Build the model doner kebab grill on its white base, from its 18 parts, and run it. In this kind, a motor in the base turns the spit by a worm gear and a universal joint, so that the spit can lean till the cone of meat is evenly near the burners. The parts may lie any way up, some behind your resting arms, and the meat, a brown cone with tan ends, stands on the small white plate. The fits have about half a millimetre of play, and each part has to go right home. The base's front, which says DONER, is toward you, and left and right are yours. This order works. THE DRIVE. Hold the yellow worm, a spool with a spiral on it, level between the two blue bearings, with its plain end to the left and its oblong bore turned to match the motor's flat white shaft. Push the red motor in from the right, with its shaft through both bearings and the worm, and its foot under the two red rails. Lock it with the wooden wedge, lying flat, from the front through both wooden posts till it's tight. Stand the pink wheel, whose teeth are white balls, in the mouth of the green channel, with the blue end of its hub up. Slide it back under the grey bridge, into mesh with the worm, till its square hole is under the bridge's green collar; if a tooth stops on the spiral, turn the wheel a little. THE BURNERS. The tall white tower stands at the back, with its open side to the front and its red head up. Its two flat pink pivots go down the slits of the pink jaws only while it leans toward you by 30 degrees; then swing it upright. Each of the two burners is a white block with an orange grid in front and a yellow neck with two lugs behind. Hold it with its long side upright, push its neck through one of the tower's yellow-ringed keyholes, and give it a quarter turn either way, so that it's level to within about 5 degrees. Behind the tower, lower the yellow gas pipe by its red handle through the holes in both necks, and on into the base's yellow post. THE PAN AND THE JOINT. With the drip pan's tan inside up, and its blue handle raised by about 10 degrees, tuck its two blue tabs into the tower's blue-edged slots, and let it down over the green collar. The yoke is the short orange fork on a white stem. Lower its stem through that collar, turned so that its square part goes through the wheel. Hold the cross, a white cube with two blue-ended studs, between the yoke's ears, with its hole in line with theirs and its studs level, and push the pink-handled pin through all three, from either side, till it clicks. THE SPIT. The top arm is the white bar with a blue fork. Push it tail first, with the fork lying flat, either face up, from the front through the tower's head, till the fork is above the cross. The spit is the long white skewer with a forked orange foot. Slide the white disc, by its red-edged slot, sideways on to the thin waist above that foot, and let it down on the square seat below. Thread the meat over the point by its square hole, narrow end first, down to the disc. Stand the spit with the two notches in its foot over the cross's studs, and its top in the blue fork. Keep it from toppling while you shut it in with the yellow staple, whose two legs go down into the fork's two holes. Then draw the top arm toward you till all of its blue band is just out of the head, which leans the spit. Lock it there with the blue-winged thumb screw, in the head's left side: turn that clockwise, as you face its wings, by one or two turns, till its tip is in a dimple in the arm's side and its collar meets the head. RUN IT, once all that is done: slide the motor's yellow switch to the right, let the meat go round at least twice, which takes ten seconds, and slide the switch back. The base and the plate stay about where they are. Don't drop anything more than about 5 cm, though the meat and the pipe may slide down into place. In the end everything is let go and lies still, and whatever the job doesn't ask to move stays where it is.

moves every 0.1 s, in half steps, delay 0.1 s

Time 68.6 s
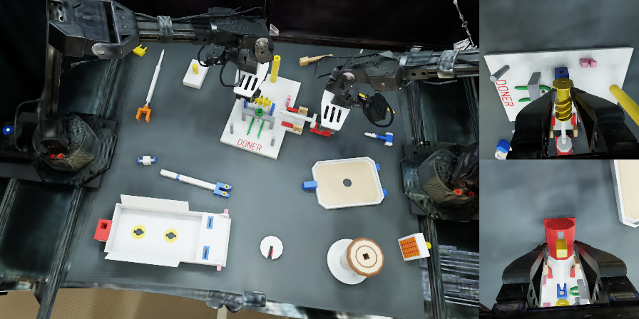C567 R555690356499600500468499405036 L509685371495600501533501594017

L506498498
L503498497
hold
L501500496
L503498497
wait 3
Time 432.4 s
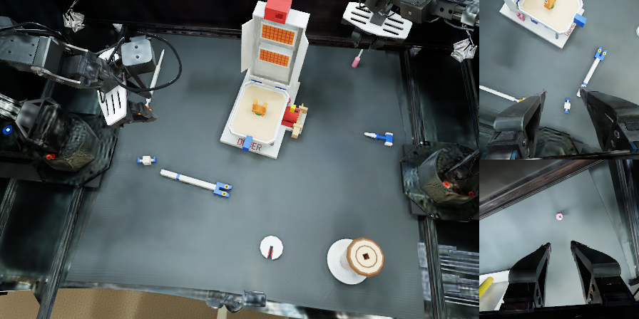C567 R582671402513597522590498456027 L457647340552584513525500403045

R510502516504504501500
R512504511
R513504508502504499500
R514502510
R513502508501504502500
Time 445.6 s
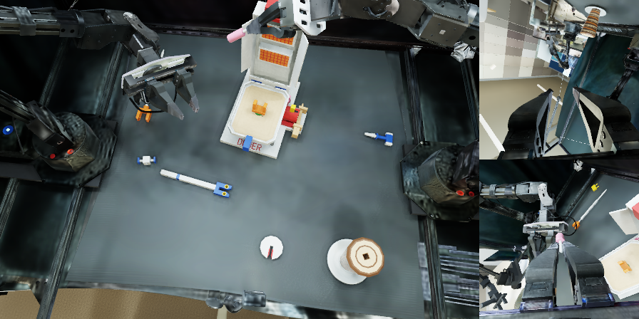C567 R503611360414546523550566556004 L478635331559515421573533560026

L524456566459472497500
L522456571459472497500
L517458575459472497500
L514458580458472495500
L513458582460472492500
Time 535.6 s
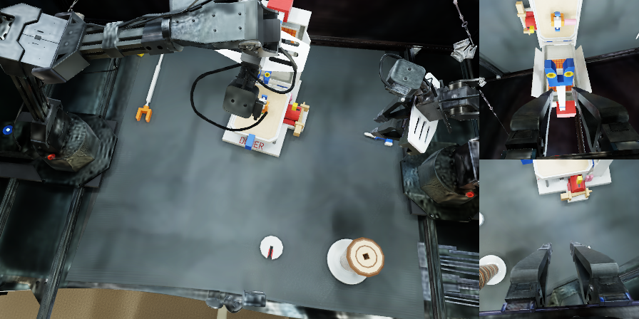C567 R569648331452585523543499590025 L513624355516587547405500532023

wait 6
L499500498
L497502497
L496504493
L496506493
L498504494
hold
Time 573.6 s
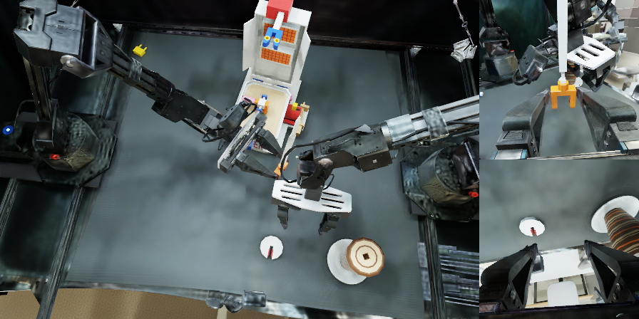C567 R535678283500593463597491478066 L523663312581501442442499419034

L446494510
L450496508
L448498509
L446498508
L463498508
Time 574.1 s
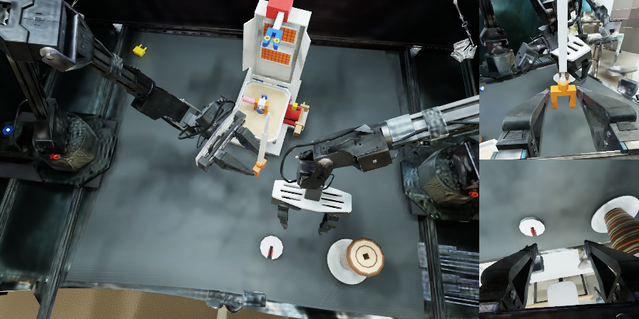C567 R535678283500593463597491478066 L511662313581500442442499419034

L468500506
L468504506
L470504504
L474504504503498501490
L476502504
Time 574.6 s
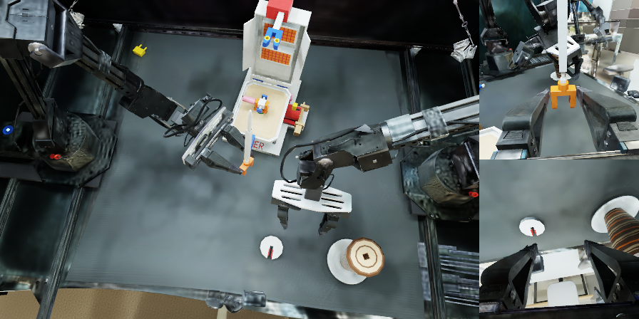C567 R535678283500593463597491478066 L505662314582500442442499418034

L478502503
L479504505
L479504507
L483502506
L488504502
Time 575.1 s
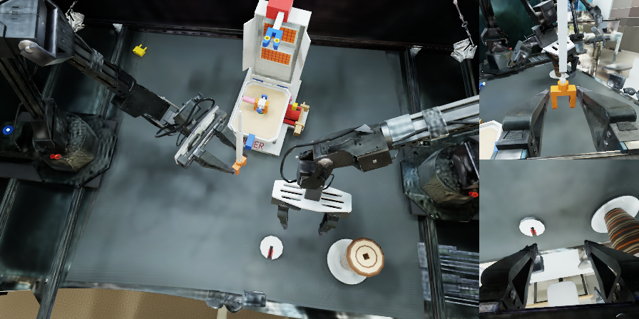C567 R535678283500593463597491478066 L501662314582501442442500418034

L494504502
L495504504
L494502502
L494506502
L496504501
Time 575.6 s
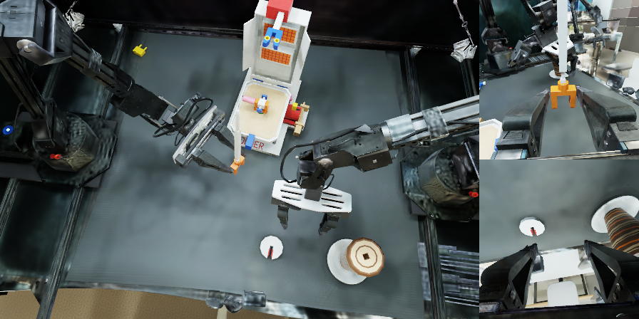C567 R535678283500593463597491478066 L501662314582501443443500418034

hold
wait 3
R478504503493500504500
R454508507485500511500
R441512513484502514500
R444512521485506511500
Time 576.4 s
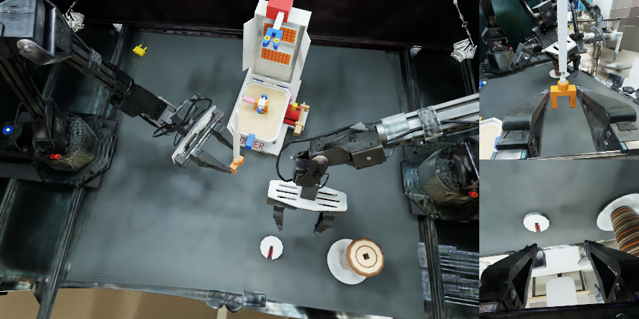C567 R531678283496591458598495480066 L500662314582501443443500418034

R455510517489504510500
R468510513492504507500
R480516504495504504500
R487520498
R491522497
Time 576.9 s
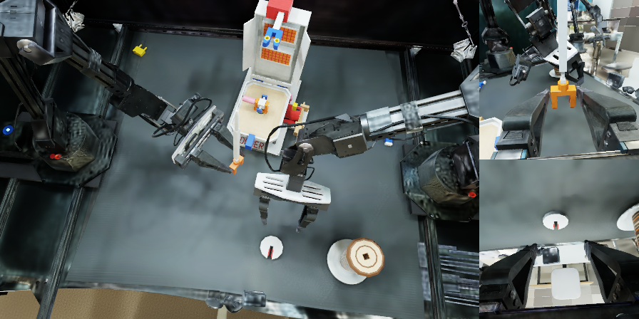C567 R523680285489587452597500478066 L500662314582501443443500418034

R494522496
R496518493
R496518493
R497518491
R499518490
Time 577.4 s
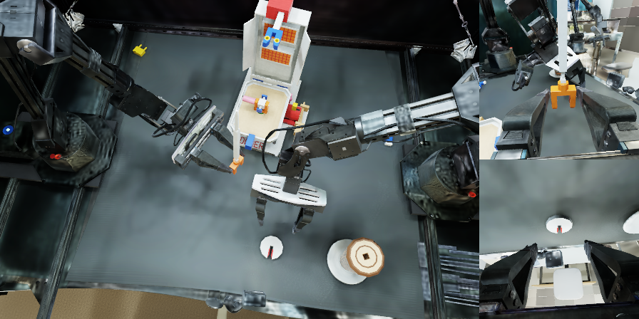C567 R522683285489587452597500476066 L500662314582501443443500418034

R501512489
R502510493
R502508493
R503508495
R501508496
R501506496
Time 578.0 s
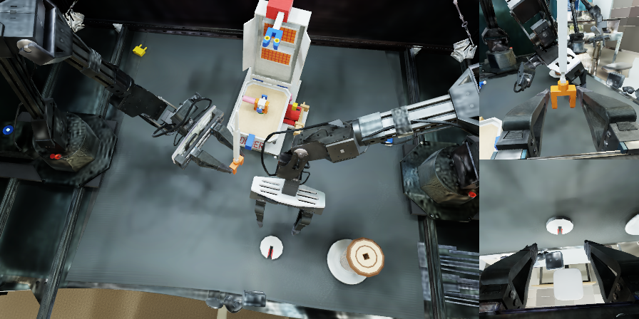C567 R521684284488587452597500476066 L500662314582501443443500418034

R503506495
R501504497
hold
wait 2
R497512492
R497526486498500501500
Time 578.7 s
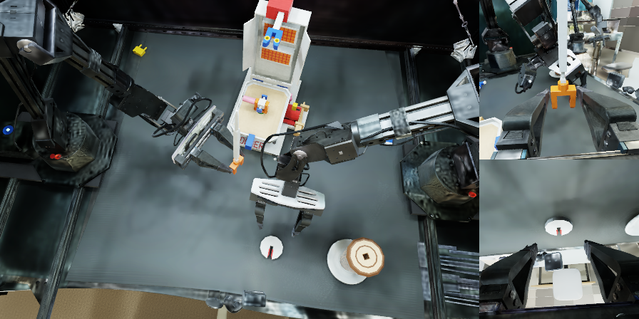C567 R521685283489587452597499477066 L500662314582501443443500418034

R496534480
R499536479
R502526487
R504522488
R503524491
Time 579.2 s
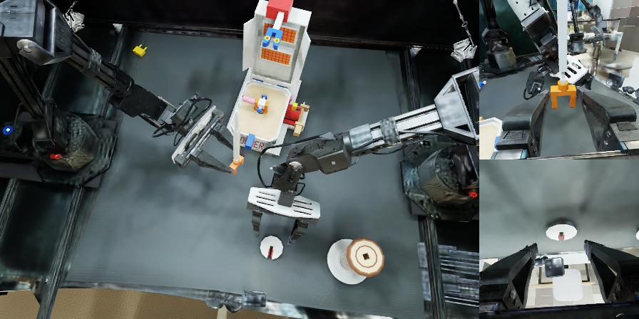C567 R520690280488586451597500477066 L500662314582501443443500418034

R506520492
R506520492
R506520494499498498500
R506518494
R504514492
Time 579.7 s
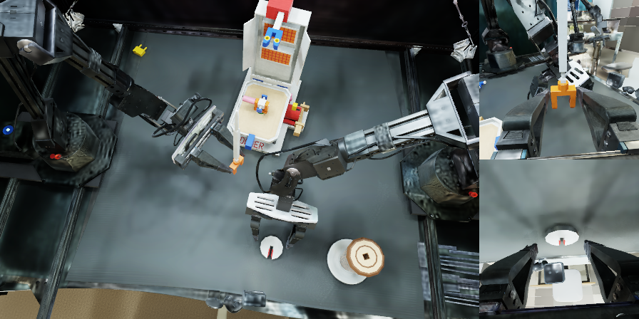C567 R519694278488586451597500478066 L500662314582501443443500418034

R506512494
R507512496
R505510496
R505512496
R508510497
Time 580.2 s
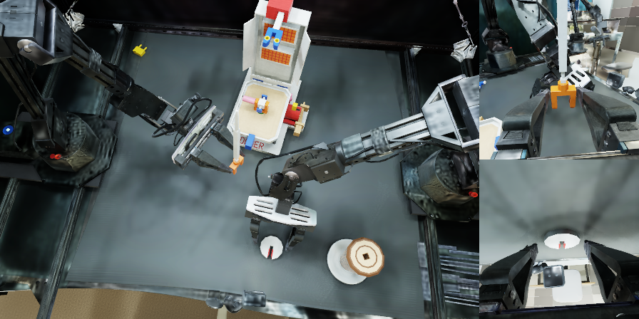C567 R519696277488586451597500478066 L500662314582501443443500418034

R506506498
R506504500
R504504501
R506504498
R506502498
R504502501
R504502501
R503502501
R503500501
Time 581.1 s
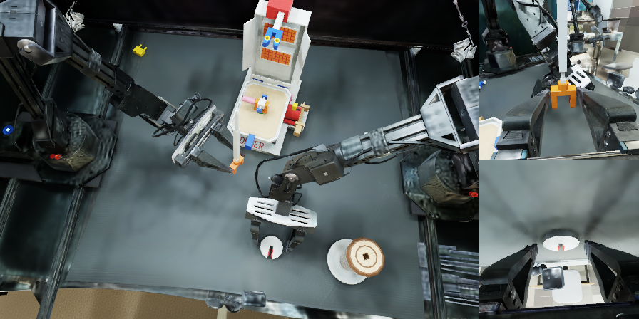C567 R520697276489586451598500478066 L500662314582501443443500418034

hold
R501500502500500500460
R501500502500500500460
R499498503500500500460
R500500500500500500460
R498498501500500500460
